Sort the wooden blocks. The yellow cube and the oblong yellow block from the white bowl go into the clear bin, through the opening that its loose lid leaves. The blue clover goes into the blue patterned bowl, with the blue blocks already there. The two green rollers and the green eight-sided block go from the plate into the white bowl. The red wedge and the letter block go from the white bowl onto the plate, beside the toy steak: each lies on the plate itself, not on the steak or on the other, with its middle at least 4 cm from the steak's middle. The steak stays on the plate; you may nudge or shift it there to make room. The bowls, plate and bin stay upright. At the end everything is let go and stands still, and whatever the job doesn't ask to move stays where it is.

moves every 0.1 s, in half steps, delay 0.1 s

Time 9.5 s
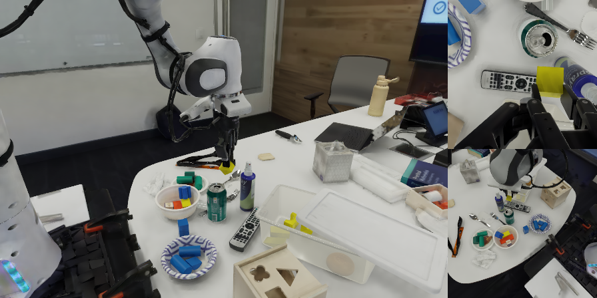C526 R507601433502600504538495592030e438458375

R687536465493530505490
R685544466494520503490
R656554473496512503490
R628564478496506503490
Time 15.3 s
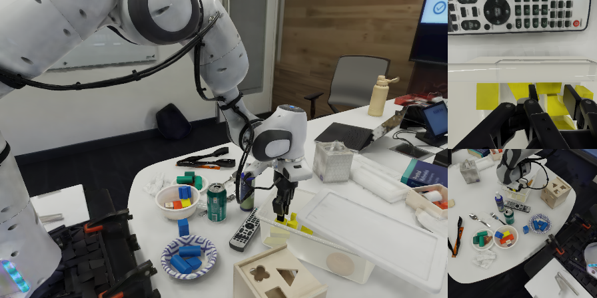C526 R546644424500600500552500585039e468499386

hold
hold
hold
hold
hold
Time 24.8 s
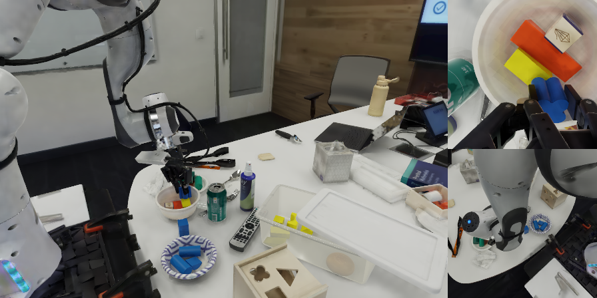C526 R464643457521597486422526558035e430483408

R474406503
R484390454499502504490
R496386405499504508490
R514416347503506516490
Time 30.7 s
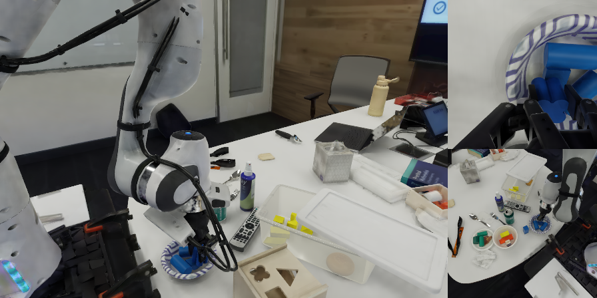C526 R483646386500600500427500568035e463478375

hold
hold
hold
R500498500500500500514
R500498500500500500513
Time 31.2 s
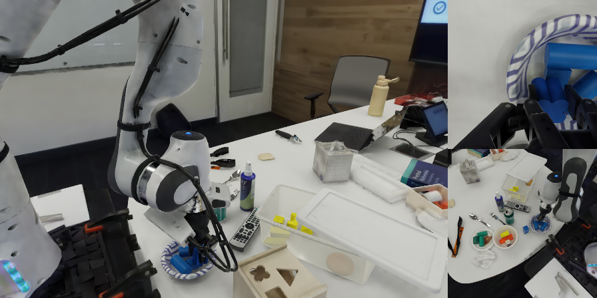C526 R483646386500600500427500568035e463478375

R500498500500500500513
R500498500500500500508
hold
hold
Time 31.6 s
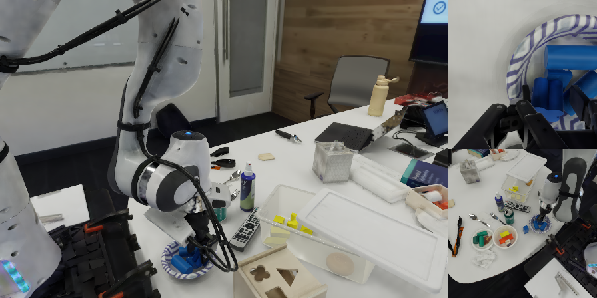C526 R483646386500600500427500568048e463478375

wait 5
R496484499
R493470497
R494440499
R491412497
R483386529498508502520
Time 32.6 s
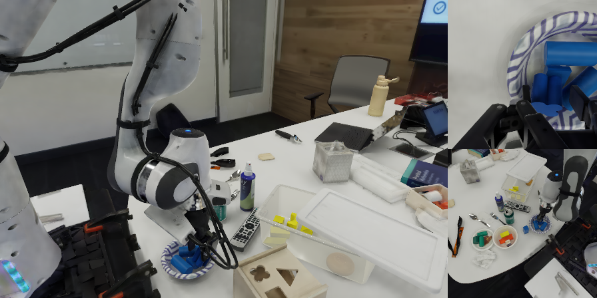C526 R483643387501600501427500569048e461475374

R474370561498514502520
R465392602498528502518
R457420627496540503508
R448454641496550503500
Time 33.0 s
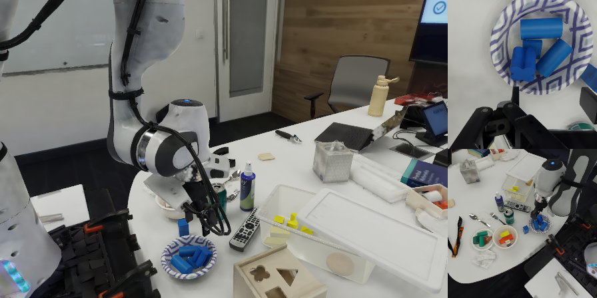C526 R482629398501600502434499575069e452464369

R445480648494556503500
R450494653494556503500
R456500656494556503500
R462508657496548503500
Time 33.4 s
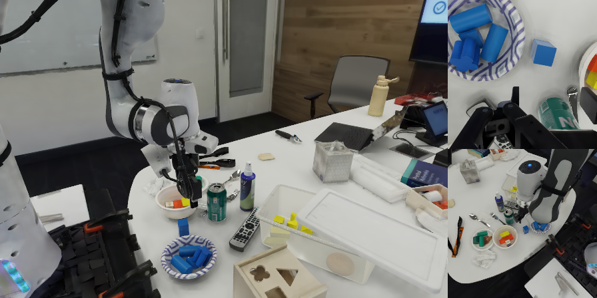C526 R474623420501600502457499590069e442461377

R466518656496538503500
R474530630494524503500
R480538607494514503500
R490542573494508501500
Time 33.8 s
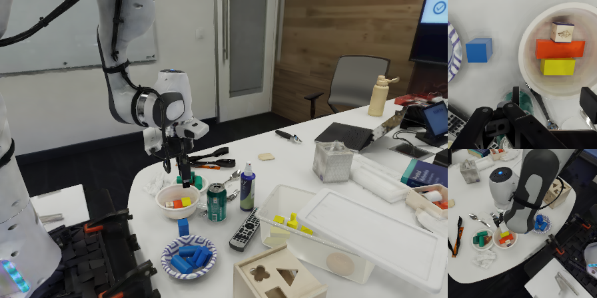C526 R468623443501600502473498596069e437464386

R496544547494504501500
R502536524494502501500
R504528510494502501500
R505518503494502501500
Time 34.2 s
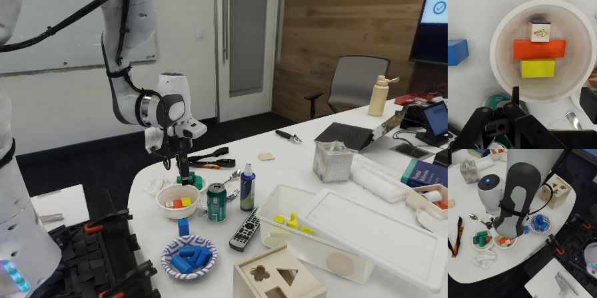C526 R467627451501600502475498597069e437468392

R504514499
R502510500
R500510498
R498510500
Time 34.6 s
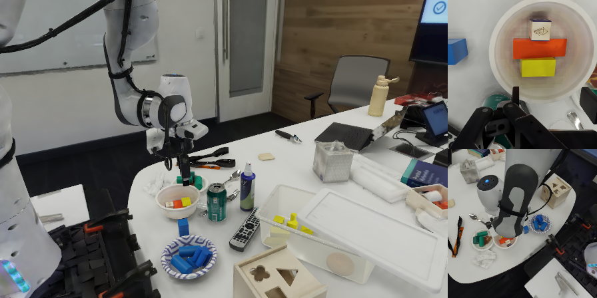C526 R467627451500600501475499597069e437469393

R498508500
R500506500
hold
hold
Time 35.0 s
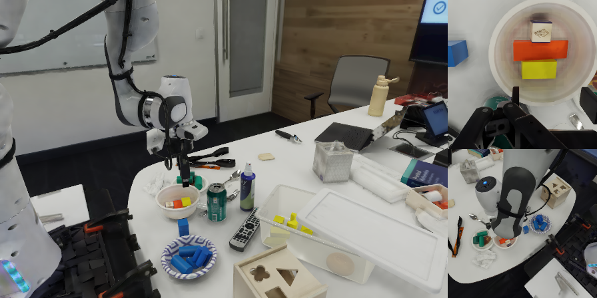C526 R467629451500600499476501597069e437470394

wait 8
R500528500
R500558502
R503586504
R506606509
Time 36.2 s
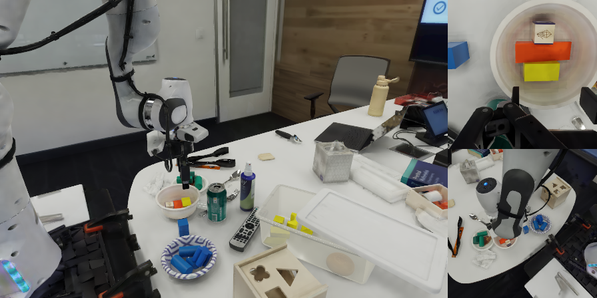C526 R467631450500600498476502597069e438472395

R506602511
R506590513
R506570513
R509554515
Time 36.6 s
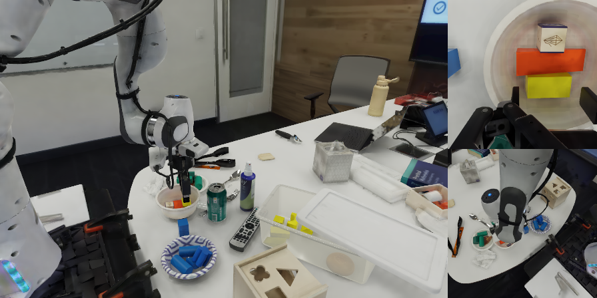C526 R467644449499600498476502597069e441481401

R508540513
R506532511
R503524508
R501516504
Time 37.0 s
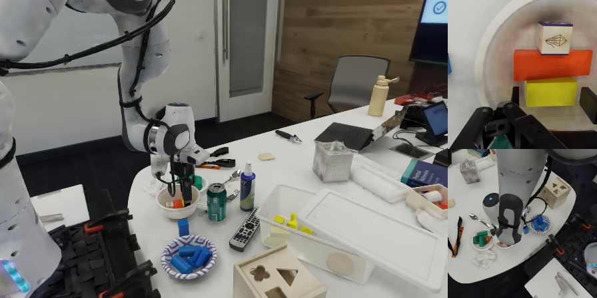C526 R467649450499600498476502597069e442486404

R501512504
R501508504
R501508506
R501508506
R503508504
R503508504
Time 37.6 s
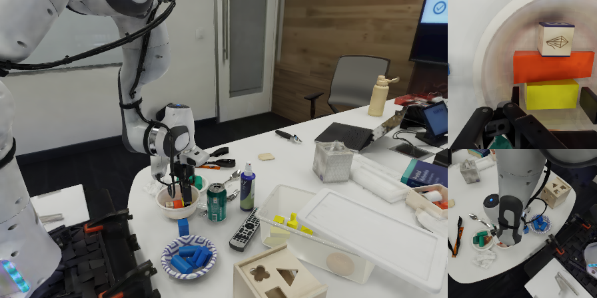C526 R467650450499600498476502597069e442487404

R500508502
R500506502
hold
hold
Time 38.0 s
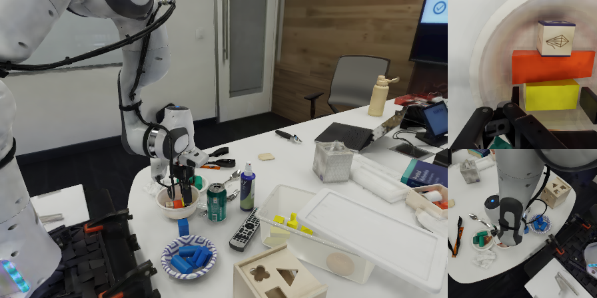C526 R467651450500600499476501597069e442488405

hold
hold
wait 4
R498498498498500500460
R498498498498500500460
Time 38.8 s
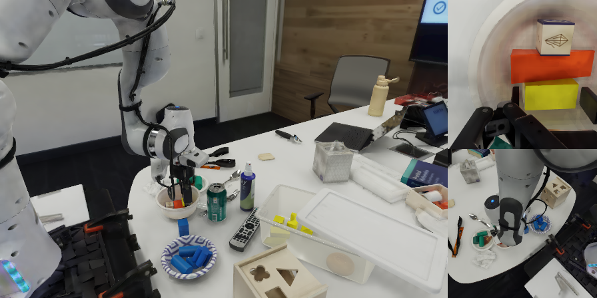C526 R468651451500600499476501597067e442488405

R498498498498500500460
R500498498498500500460
R500498498498500500460
R500498498498500500460
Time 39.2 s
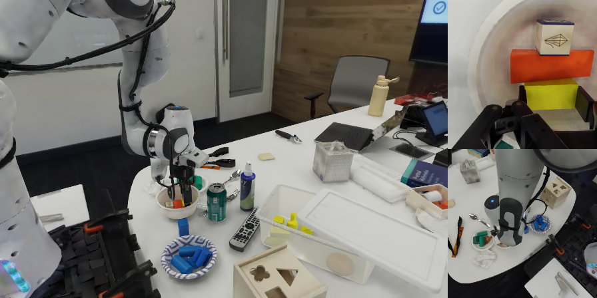C526 R467651451500600499475501597055e442488405

hold
hold
hold
hold
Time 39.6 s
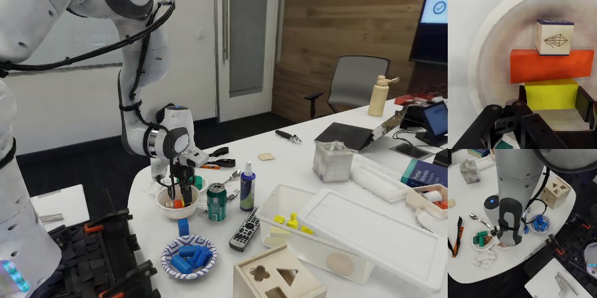C526 R467651451500600499475501597055e442488405

R497484496
R497470492
R497438492
R495410493
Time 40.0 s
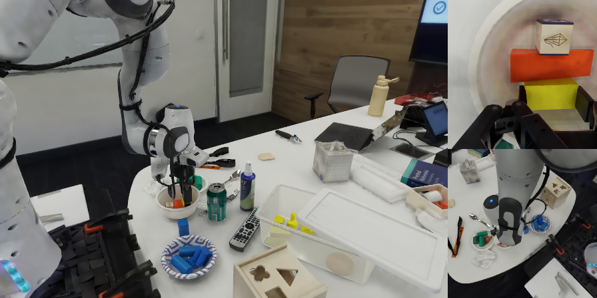C526 R468651451500600498476502597055e441486404

R497366492502504500490
R496332490502506500490
R509312484502518500490
R520304474502528500490
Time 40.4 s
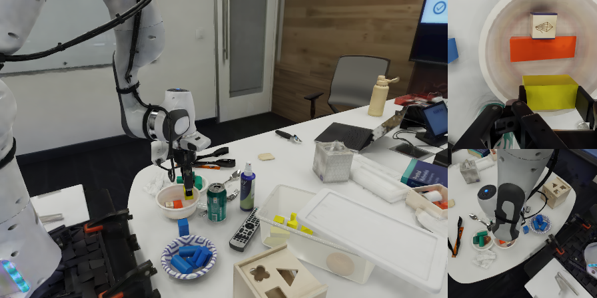C526 R470635452501600498478502598055e438476399

R546318460502538500490
R570338445502546500490
R598374434502552500490
R617402429502556500490
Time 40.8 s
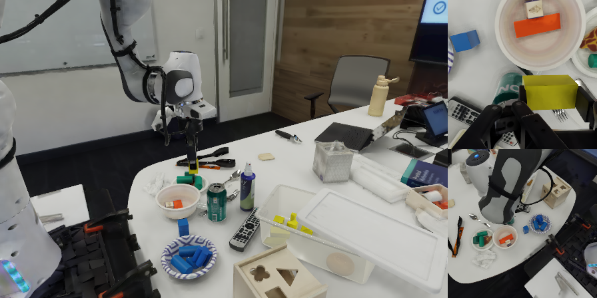C526 R478610449501600498498502600055e431461385

R630434429502558498490
R639456433502558498490
R645478438502558498490
R650490443502558498490
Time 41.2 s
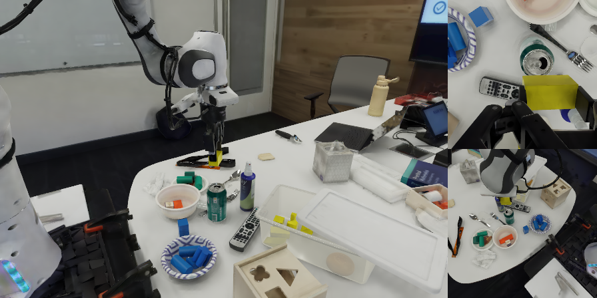C526 R497599438502600498527501596055e432456378

R657502446502556498490
R663510447502554498490
R669526446500548498490
R675536445500544498490
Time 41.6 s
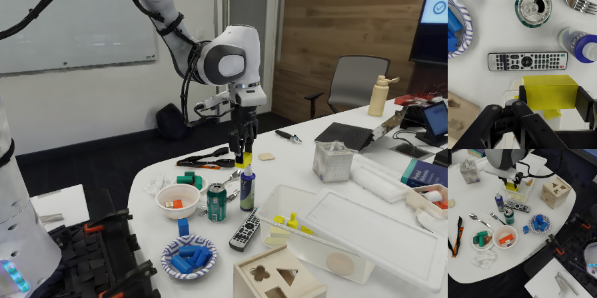C526 R518596428502600498554500584055e438459377

R670562448500530498490
R662584453500518498490
R630596465498506500490
R601598476
